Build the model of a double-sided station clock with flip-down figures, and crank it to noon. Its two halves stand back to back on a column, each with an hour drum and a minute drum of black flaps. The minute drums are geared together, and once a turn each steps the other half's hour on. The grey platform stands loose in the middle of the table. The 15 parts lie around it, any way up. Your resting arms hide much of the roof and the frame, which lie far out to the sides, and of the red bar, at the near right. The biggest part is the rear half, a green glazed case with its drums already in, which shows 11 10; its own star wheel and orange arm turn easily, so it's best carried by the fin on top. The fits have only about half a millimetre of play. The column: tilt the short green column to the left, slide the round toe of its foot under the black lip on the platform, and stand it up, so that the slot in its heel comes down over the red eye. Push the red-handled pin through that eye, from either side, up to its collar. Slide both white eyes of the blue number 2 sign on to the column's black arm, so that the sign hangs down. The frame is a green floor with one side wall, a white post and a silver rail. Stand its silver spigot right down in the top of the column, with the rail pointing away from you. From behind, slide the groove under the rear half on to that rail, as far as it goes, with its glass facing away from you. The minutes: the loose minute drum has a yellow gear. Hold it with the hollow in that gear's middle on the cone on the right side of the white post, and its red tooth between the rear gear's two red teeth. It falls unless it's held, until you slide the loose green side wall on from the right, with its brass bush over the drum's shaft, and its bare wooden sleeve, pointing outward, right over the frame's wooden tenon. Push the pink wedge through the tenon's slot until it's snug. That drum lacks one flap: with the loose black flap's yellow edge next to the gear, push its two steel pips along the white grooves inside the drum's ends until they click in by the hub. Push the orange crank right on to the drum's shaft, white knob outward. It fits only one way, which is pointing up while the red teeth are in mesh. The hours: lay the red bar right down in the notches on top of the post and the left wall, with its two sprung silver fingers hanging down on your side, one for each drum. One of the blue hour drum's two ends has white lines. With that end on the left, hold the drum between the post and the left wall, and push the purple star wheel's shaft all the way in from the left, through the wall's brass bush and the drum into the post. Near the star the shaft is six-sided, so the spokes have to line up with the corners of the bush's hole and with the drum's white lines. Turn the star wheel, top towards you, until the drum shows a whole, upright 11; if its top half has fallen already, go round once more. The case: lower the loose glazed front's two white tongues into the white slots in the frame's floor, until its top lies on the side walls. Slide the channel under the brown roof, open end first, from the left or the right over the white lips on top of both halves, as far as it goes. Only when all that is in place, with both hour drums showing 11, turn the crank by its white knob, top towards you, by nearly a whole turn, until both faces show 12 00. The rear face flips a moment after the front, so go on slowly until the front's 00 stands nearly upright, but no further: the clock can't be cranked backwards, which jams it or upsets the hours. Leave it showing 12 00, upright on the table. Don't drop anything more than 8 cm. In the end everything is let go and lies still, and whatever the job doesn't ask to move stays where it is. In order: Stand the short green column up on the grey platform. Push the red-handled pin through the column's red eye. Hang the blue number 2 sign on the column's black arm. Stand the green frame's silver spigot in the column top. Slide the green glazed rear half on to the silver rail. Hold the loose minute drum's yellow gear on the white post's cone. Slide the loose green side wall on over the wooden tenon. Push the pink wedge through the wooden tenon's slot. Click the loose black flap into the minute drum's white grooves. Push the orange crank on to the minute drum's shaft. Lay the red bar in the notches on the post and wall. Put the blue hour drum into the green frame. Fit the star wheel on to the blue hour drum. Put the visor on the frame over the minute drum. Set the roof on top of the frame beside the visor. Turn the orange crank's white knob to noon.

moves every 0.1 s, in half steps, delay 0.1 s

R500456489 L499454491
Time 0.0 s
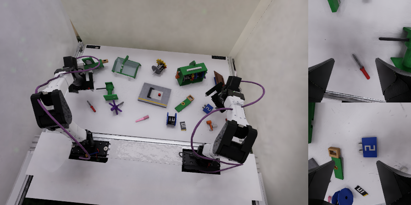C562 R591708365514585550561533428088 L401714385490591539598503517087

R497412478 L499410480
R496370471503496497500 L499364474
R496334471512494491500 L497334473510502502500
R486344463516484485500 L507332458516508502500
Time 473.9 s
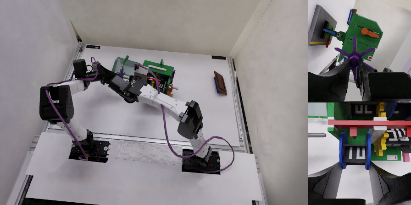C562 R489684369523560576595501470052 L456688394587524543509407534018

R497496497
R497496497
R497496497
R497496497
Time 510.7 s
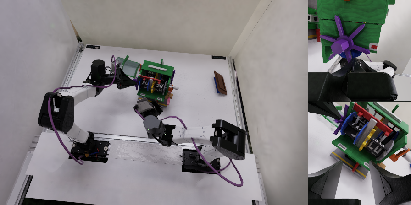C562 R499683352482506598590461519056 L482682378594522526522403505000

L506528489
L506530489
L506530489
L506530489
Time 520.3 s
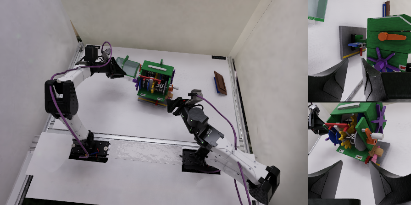C562 R529673350468513594586546523056 L463694402578551538559421485029

R523504472473476550500 L480526578523502555500
R519500471473476550500 L478524579523500555500
R517502470473474552500 L475522580523500555500
R514496467475472553500 L477520583525500556500
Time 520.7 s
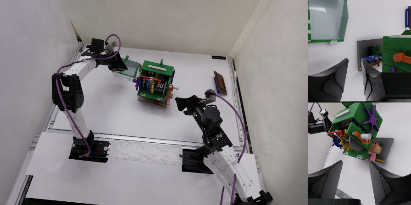C562 R538672349464513593571568518056 L463698416564563545576440476029

R515492465478470554500 L475520582525500556500
R513488464480468555500 L474518584525500556500
R493488466485470541500 L474516578523500553500
R475484470493470525500 L475512570521500548500
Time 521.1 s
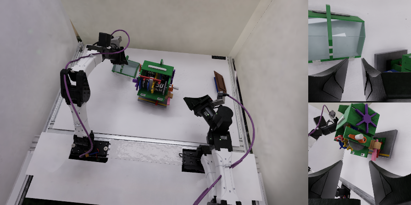C562 R547672348460514591551585510056 L461701430547570553588464470029

R463484474500472513500 L473508556517500542500
R474488484502482505500 L476500536511500529500
R484488490503488503500 L479496529510500525500
R489490494504492501500 L483494524509500522500
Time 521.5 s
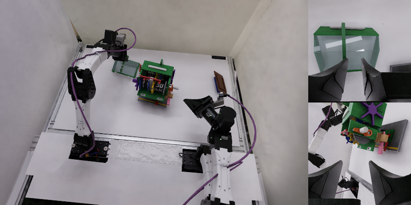C562 R545671345451513586543590511056 L459704439534573559593483468029

R492490497506494500500 L489492526510500520500
R496492499 L491494524508502518500
R497494501 L493494521507502517500
L489494519505502515500
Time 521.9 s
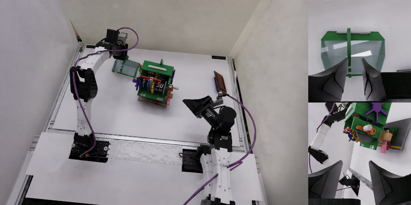C562 R544670345448511585542590514056 L459705443528573562594491468029

L491492520505502515500
R504502501 L492492516506502513500
R504504501 L494492511505502510500
R504504501 L494490504502502507500
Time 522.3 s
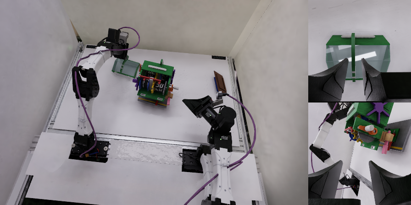C562 R543670345448510585542589516056 L458705446524573564595497468029

R504504501 L495488502
R504502501 L495488502
L496490501
L496490501
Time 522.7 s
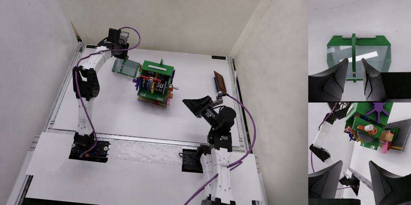C562 R543670345448510585542590515056 L458705446523573564595499467029

L496490501
L496494501
hold
hold
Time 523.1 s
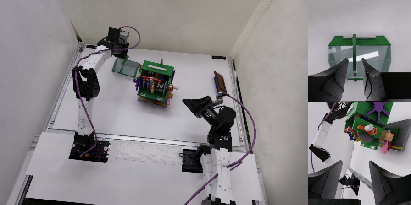C562 R543670345448510585542590515056 L458704447523573565594500466029

hold
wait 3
L500506506
L502514513
L504522518
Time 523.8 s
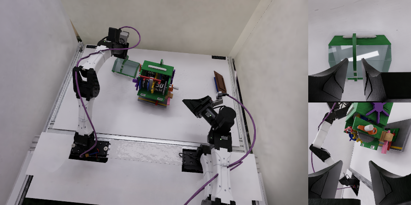C562 R543670345448510585542590515056 L458704447523573564594500466029

L505526523
L506526524
L508520526
L508516524
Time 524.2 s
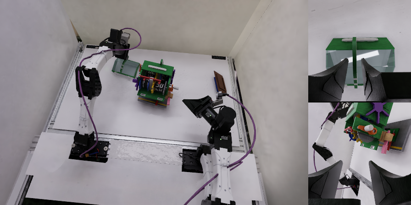C562 R543670345448510585542590515056 L458709449523574563594500466029

L508516524
L507514522
L508514520
L507512517
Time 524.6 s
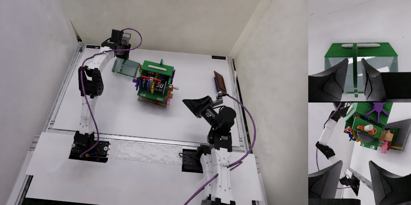C562 R543670345448510585542590515056 L459712453523574564594500466029

L508510513
L507512511
L507512511
L508512507
